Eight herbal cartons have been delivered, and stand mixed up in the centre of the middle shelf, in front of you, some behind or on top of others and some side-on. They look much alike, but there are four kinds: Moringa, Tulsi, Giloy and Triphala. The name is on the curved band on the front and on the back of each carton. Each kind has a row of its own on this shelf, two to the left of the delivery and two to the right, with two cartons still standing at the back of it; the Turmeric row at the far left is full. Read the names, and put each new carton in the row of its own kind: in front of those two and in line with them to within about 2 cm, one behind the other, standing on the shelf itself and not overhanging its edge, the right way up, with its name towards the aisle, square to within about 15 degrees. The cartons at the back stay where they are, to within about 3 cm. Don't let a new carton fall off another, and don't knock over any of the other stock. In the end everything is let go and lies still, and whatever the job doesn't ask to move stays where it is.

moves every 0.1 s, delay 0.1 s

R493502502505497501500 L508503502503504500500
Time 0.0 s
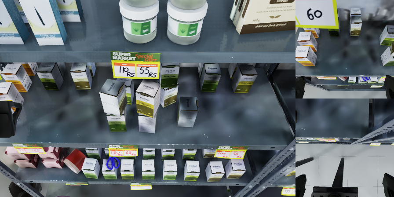C551 R597597317499590543600500503090 L421596320500556583600499501090

R486504505510495501500 L516505505506508499500
R480506507514492502500 L524509507509512499500
R475503511518490502500 L529508510512515499500
R473503515521489503500 L532507512515517498500
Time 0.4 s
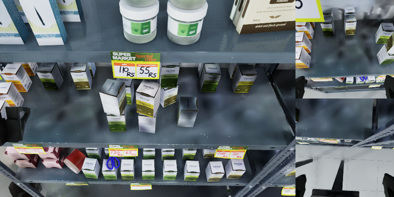C551 R593601317496586550600500509090 L426602321508554584600499492090

R471504518523488504500 L534507513516519498500
R470504521524487506500 L535506513517520497500
R469502522526486507500 L536504513517520497500
R468500523527486507500 L536503512518520496500
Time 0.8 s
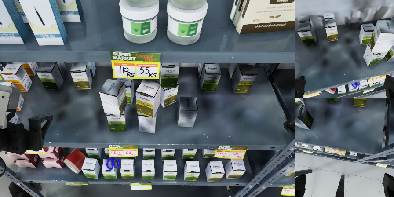C551 R584608319485574566597500523090 L438610324528543586595497470090

R466498523528485508500 L536501510518520495500
R465496522528485509500 L533499509517518495500
R466494522528485510500 L531497507516517495500
R465493520528485511500 L526494506515514496500
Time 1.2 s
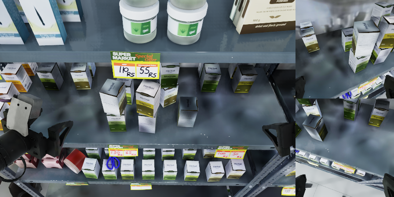C551 R575613322471560575594501535090 L447615327544534583589497454090

R465491518528484511500 L521494505513512496500
R466489515527485512500 L516493505511509497500
R469486513525486512500 L514493504509508497500
R473484511523488511500 L510492503507506498500
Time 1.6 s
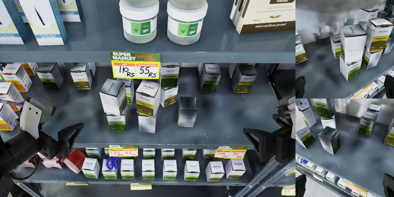C551 R565618325454540579587502549090 L452616328553525581584498446090

R477483510520489509500 L507493502505504499500
R482482508517492508500 L505493501504503499500
R485482507515493507500 L504495500503503499500
R489482504512495505500 L503497500502502499500
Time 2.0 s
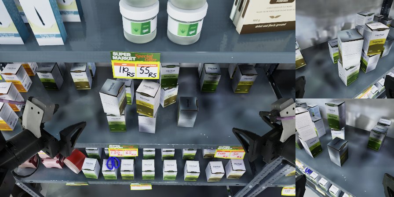C551 R561619327448530580584501554090 L453615329554523581583500445090

R492483502509496504500 L503498499
R494484501507497503500 L503498500
R495487500506497503500 L503498500
R495489500505497502500 L503498500
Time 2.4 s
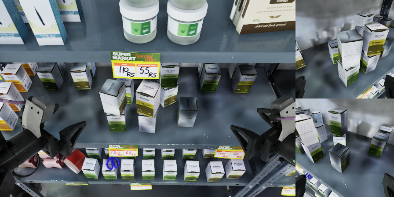C551 R561617328446525581583500555090 L453615329554523581583500445090

R495491499504498502500 L503498499
R496492499504498502500 L503498499
R496492499504498502500 L502499500
R497492500504498502500 L502499500
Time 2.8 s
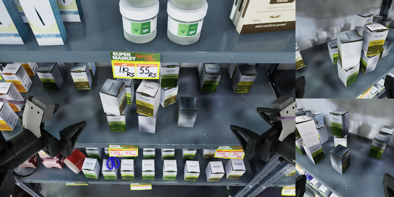C551 R560617328446525580583500556090 L453615329554523581583500444090

R497492500504498502500 L502498500
R497492500504498502500 L502498499
R497493500503498502500 L502498499
R497493500503498502500 L502499499
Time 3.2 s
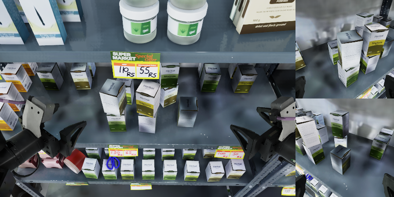C551 R560616328445524580583500556090 L453615329554523581583500444090

R497493500503499502500 L502499499
R497493500503499502500 L502498499
R497493500503499502500 L502499499
R498493500503499502500 L502499499
R498493500503499501500 L502499499
R498493500503499501500 L502499499
R498493500503499501500 L502499499
R498493500503499501500 L502498499
R498493500503499501500 L502498500
R498493500503499501500 L501498500
R498493500503499501500
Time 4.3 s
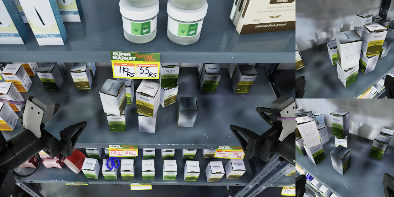C551 R560616328445524580583500556090 L454615329555522580583500444090

R498495500
R498497500
R498498499
R498499499
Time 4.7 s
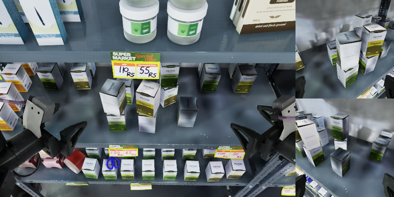C551 R560615328445522581583499557090 L454615329555522580582500443090

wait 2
L502500505500498501500
L504500509499497501500
L508501514497494502500
L507501518496491503500
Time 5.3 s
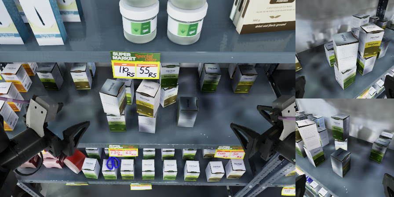C551 R560615328445522580582499557090 L457616329557524579581499442090

L508501522496487504500
L506498525497484505500
L506494527499481505500
L505491528500479504500
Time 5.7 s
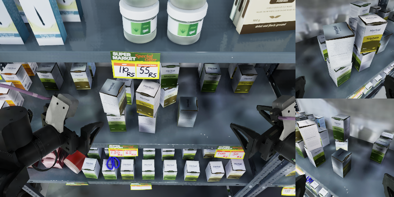C551 R559615328444521580582500557090 L464621333553535577583497445090

L504490528501478503500
L503489527501478502500
L501488524502480501500
L501488520502481500500
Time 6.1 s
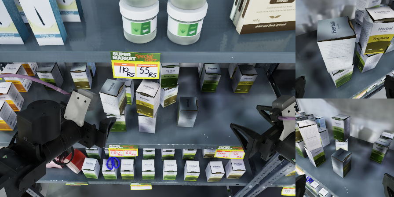C551 R559615328444521580582500557090 L470625338541543581589499455090

L499490516502484500500
L499489514502486500500
L496487512503489499500
L496486510504491499500
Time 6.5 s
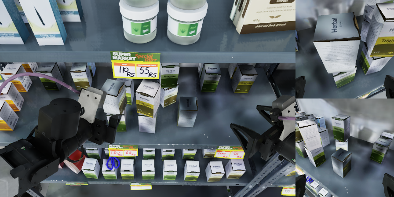C551 R559615328444521580582500557090 L471627341532546583593500464090

L496484508505494498500
L497485507504495499500
L497486506504496499500
L498487506503496499500
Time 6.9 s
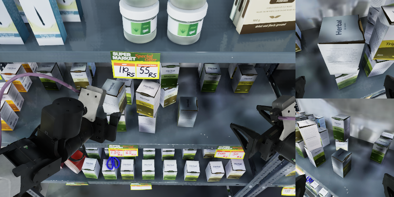C551 R559615328444521580582500557090 L470627341530545584594500467090

L498487505503497499500
L499487505503497499500
L499487505503497499500
L499487505503497499500
L499487505503497500500
L499487505504497500500
L499487505503497500500
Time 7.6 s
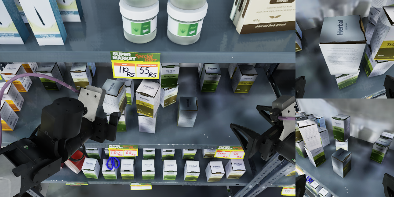C551 R559615328444521580582500557090 L470627341529545584595500467090

L498487505503497500500
L498487505503498499500
L498488505503498499500
L498488505503498500500
L499488505503498500500
L499488505503498499500
L498488505503498499500
L498488505503498499500
L499488505503498500500
L499488504503498500500
L499488505503498499500
L498488505503498499500
L503488515504498499500
L508488525504499499500
L511491534504499499500
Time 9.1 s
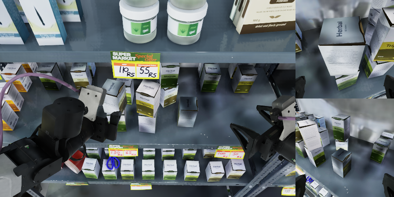C551 R559615328444521580582500557090 L471627343529545585595500468090

L512491540505499498500
L511490537507499498500
L512488534508500498500
L510486528508500498500
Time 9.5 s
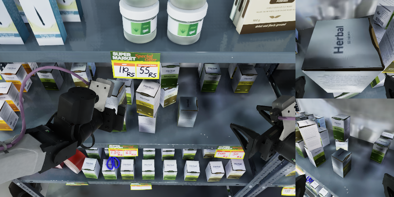C551 R559615328444521580582500557090 L474632353528547584595500469090

L507485524507500498500
L502486516506499499460
L499488508505498499460
L498489505504498500474
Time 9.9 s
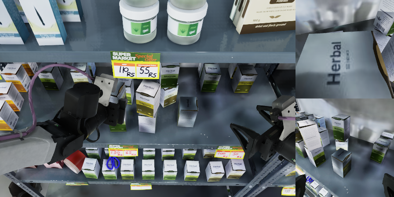C551 R559615328444521580582500557090 L476632356529545584595499468055

L498490505503498500491
L497490505503498500492
L497490505503498500492
L498490505503498500490
L498477505505498499490
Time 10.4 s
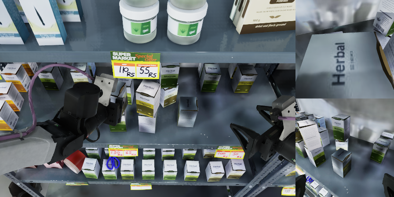C551 R559615328444521580582500557090 L476632356529545584595499468054

L499464506506498499490
L498457506506498499490
L498453507506498498490
L497463506505498499490
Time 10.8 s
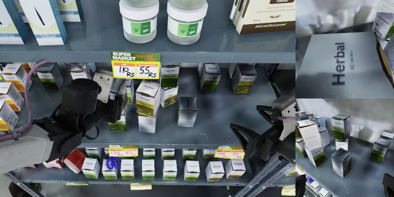C551 R559615328444521580582500557090 L476623357530542586595498468054

L496476504503498500490
L497487503
L497491503501498501490
L497491504502498501490
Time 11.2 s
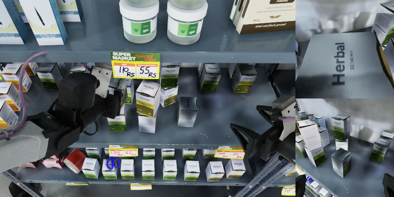C551 R559615328444521580582500557090 L476623356529544585595499468054

L497493504502498501490
L498493505502498501490
L498492505502498501490
L497492505502498501490
L497492505503498501490
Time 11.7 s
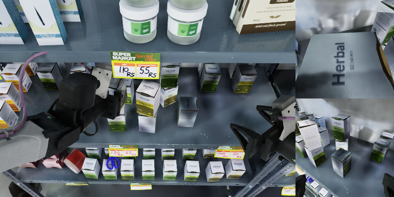C551 R559615328444521580582500557090 L476624356529544585595499468054

L497491505503498501490
L498491505503498501490
L498491505503498501490
L497491505503498501490
L497491506503498501490
L497491506503498501490
L497491505503498501490
L498491505503498501490
L498491505503498501490
L497491505503498501490
L497491506503498501490
L497491506503498501490
L497491505503498501490
L497491505503498501490
L498491505503498501490
L498491505503498501490
L497491505503498501490
L496491506503498501490
L497491506503498501490
L498491505503498501490
L498491505503498501490
L497491505503498501490
L484489502503498501490
L473488497503499501490
L460489495504499501490
L455492493504500501490
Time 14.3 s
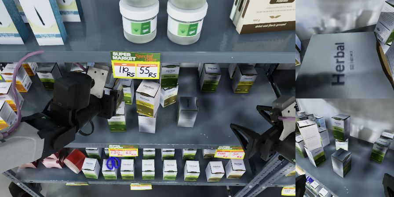C551 R559615328444521580582500557090 L469622356528543586595499470054

L466496494503502501490
L471503499502505502490
L472507504503507502490
L475518508503509502490
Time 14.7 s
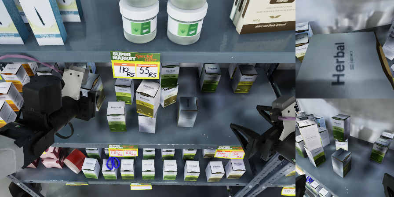C551 R559615328444521580582500557090 L456624355527543586596498471054

L481524511503511501490
L490526512503514501490
L491516520507518501490
L488505529512521501490
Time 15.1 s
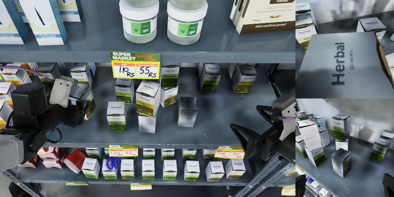C551 R559615328444521580582500557090 L447639357533549581594495465054

L493493526514519501490
L493490527514522501490
L490490528513525501490
L492491524510521501490
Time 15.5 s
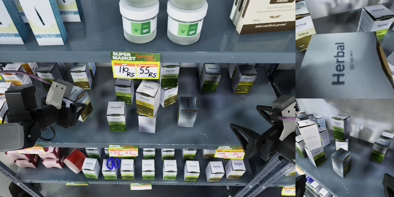C551 R559615328444521580582500557090 L442644363546547575587494450054

L490497521508520501490
L492500516507521500490
L492508517505520500490
L489514513504517500490
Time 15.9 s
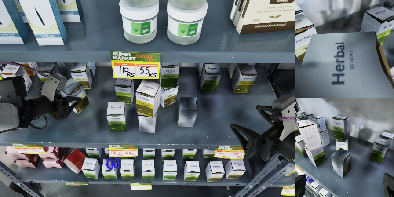C551 R559615328444521580582500557090 L436646371557543569578497438054

L498517503503513500490
L503516497503510499490
L505513495503506499490
L503510496503504499490
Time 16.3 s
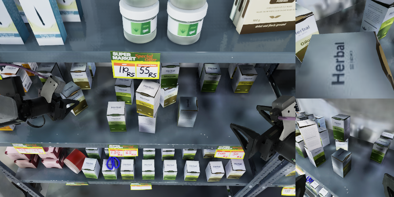C551 R559615328444521580582500557090 L436653371563543564572497431054

L502507496503503500490
L501507498503503500490
L501507499502502500490
L501508499
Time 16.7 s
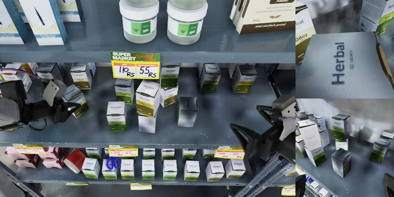C551 R559615328444521580582500557090 L436656371563543564572498430054

L501507498
L501503500
L501500501
hold
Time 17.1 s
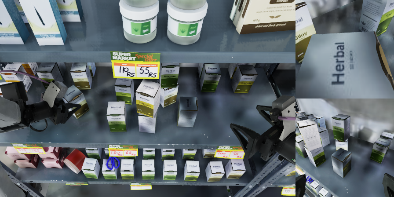C551 R559615328444521580582500557090 L436656371563542565572499430054

hold
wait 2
L501500500500501500533
L501500500500501499533
L500500500500501500521
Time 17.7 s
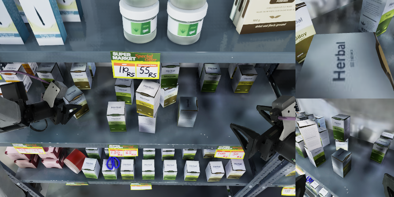C551 R559615328444521580582500557090 L436656371564542565571499430085

hold
hold
hold
L493502493496495501500
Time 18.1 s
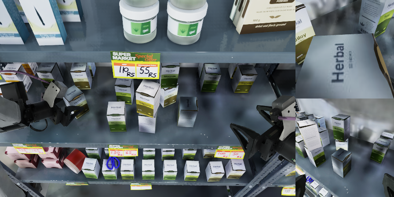C551 R559615328444521580582500557090 L436656371564542564571500429085

L487502486493490503500
L483500483493486504500
L481495484495483505500
L480493487497481505500
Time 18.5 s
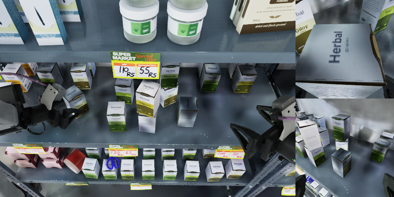C551 R559615328444521580582500557090 L434656367558546567576498435085

L480495488497480505500
L483496489495479505500
L487496491495479506500
L491498491492479505500
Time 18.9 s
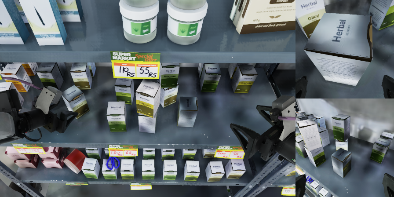C551 R559615328444521580582500557090 L430655363545551573586499448085

L494502490490478505500
L495503491488477504500
L495504491488476504500
L495500495489475504500
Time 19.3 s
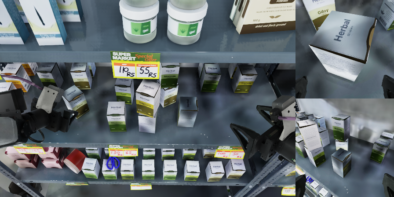C551 R559615328444521580582500557090 L432653361529559575593499464085

L495497498490473504500
L496495499490472504500
L497492502491470503500
L497490503491469503500
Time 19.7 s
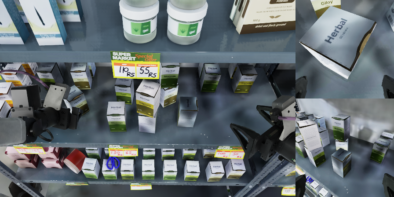C551 R559615328444521580582500557090 L436653361516567573598499479085

L497490502492467503500
L497497497490466503500
L497503494489466503500
L496504493490467503500
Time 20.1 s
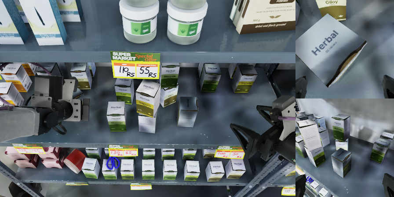C551 R559615328444521580582500557090 L441650363500573568600499502085

L495504492491468503500
L494500492494471502500
L493497493497473502500
L492496494499477502500
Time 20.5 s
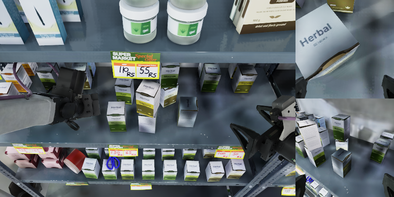C551 R559615328444521580582500557090 L445651362486579560597498525085

L492496494499481502500
L491497495500486503500
L490497497501489504500
L490497498501492504500
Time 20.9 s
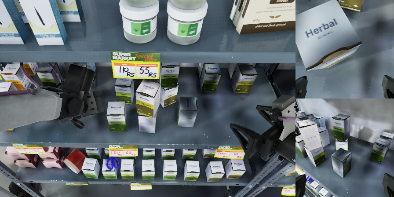C551 R559615328444521580582500557090 L445651361481580557594498535085

L491497499501494504500
L492496499502495504500
L492495500502495504500
L492495500502495504500
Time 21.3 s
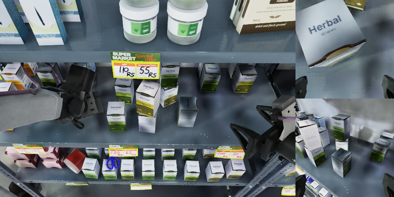C551 R559615328444521580582500557090 L444651361480580556593498536085

L492496500502495504500
L492495500502495504500
L492495500502495504500
L492495500502496504500
L492495500502496504500
L493495501502496504500
L493495501502496504500
L492495501502496504500
L492495501502496504500
L493495501502496504500
L493495501502496504500
L492495501502496504500
L492495501502496504500
L492495501502496504500
L493495501502496504500
L493495501502496504500
L493496500502496504500
L494496500502497503500
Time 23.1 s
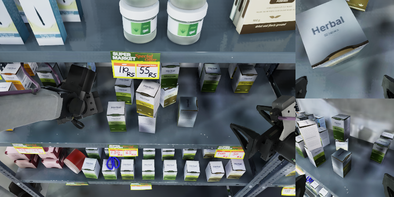C551 R559615328444521580582500557090 L444651361479580556593499537085

L495497500502497503500
L495497500501497503500
L495497500501497503500
L493497504502493504500
L491497509504489504500
L489498511504485505500
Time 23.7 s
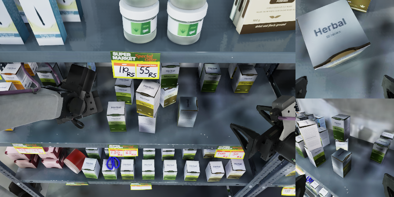C551 R559615328444521580582500557090 L443651362476580556592500539085

L488499510504482506500
L486498511505480506500
L484497512506478507500
L481497512507479507500
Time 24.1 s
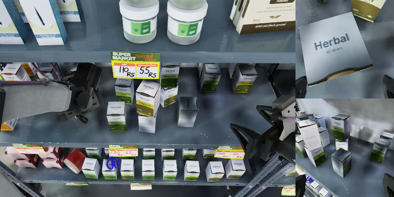C551 R559615328444521580582500557090 L441652367464577553584501555085

L479498511507479507500
L479498509506482507500
L478498508505483507500
L479496508505486507500
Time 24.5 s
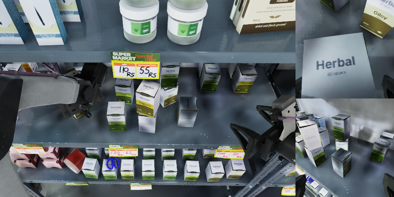C551 R559615328444521580582500557090 L439653371456574551576501565085

L480496507505488506500
L484495502504492505464
L489495498503495504464
L492495497502497504477
